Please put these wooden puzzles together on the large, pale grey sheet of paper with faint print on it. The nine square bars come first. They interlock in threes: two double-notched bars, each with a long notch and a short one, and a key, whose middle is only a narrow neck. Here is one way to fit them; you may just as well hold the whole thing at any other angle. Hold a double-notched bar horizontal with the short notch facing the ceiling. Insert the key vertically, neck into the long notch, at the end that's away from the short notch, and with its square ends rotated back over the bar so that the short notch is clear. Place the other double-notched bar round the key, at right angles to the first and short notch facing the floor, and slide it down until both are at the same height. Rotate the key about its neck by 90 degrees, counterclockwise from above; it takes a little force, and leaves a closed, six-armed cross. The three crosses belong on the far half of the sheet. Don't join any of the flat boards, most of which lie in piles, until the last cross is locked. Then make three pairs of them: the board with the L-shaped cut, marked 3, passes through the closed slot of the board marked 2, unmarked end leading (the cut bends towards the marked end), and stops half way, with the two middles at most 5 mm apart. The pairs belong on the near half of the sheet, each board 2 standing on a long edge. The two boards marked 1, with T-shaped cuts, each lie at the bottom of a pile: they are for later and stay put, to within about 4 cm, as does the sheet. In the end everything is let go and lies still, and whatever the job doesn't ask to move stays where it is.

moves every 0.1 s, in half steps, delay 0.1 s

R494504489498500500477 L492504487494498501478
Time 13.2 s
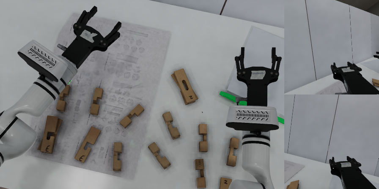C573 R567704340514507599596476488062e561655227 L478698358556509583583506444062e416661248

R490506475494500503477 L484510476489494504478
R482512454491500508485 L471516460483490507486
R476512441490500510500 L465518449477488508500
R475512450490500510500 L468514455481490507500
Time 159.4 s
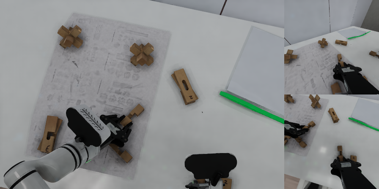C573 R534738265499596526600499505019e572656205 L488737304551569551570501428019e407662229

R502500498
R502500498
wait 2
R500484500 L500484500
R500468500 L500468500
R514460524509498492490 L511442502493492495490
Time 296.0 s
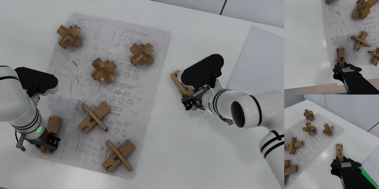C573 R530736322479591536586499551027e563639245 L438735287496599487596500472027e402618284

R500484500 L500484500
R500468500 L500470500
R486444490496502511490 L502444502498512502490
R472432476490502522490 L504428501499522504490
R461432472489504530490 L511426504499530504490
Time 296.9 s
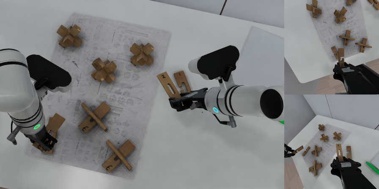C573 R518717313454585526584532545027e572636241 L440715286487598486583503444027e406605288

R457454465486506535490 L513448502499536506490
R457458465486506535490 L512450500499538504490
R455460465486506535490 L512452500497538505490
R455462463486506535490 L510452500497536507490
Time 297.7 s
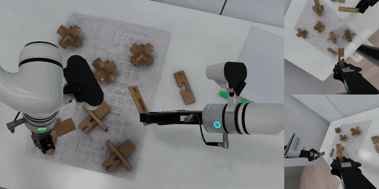C573 R499699298419556515558577527027e573643233 L444696285473596493543505410027e418594291

R455462463486506537490 L516452499499536506490
R453460463486506537490 L520452499497536507490
R453462463484506535490 L522452498497538507490
R455460463484506535490 L529456503499534504490
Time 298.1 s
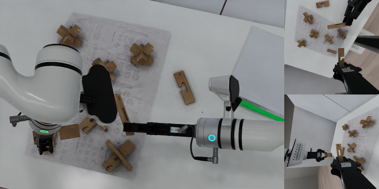C573 R490691291407535514537592515027e570650227 L447687285468595498517504402027e425590291

R455460463484506535490e465538461 L535458504499530504490e540490499
R469474475490504524490e473526472 L529474505498516502490
R482482489496502513490 L519490503
R489488494497502509490 L513496502
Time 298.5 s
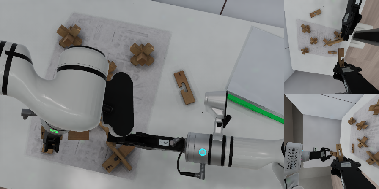C573 R482685285403518515519598506027e565655221 L453680286466594503501503400027e431588291

R488490492497502509490 L514496502
R491494493497500507490 L512498500
R495496495 L506498501
hold
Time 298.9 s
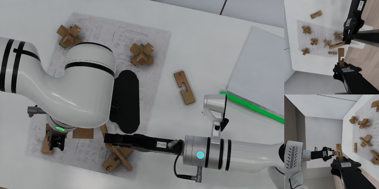C573 R481683284402513515514599504027e564656220 L455680287466594503501503400027e433588291

hold
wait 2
L510500500498496498490
L521500504496492499490
L521498504496494499490
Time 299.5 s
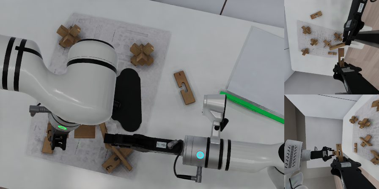C573 R481683284402513515514599504027e564656220 L456680287466594501503502400027e434588291

L517498503
L511496502
L509496503
L505498503501502496490
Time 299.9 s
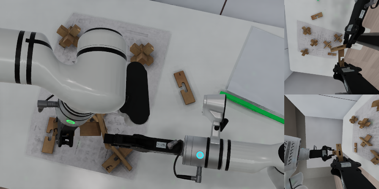C573 R481683284402513515514599504027e564656220 L458679287466594499505500400027e435589291

L502502502501502492490
L499506504500500486490
L499508504501500482490
L497512507502500477490
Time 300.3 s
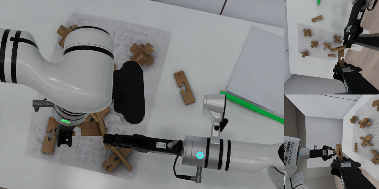C573 R481683283402513515513599504027e564656220 L459680288472596499503500400027e430588291

L495514507502500475490
L495516509500496476490
L497516509500494476490
L498516502502488477490
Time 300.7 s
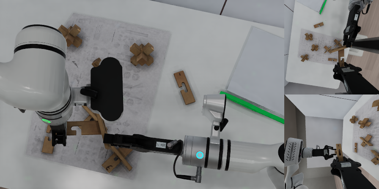C573 R481683283402513515514599504027e564656220 L459683288489599499504499400027e417589290

L499516494501484480490
L501510492500482488490
L503504491499480494490
L507502491500480498490
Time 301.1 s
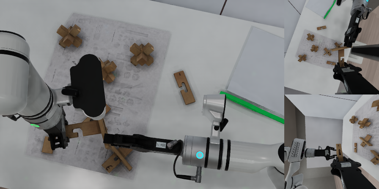C573 R481683284402513515514599504027e564656220 L459686286501600498515498401027e407590288

L507500491498480498490
L506500497500490498490
L508500499500494500490
L510500498500492500490
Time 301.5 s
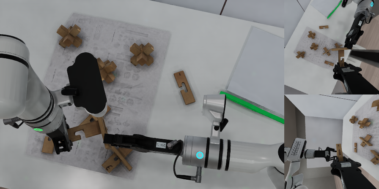C573 R481683283402513515514599504027e564656220 L460686285502600497525497403027e408590288

L512498500
L513498502
L509500503
hold
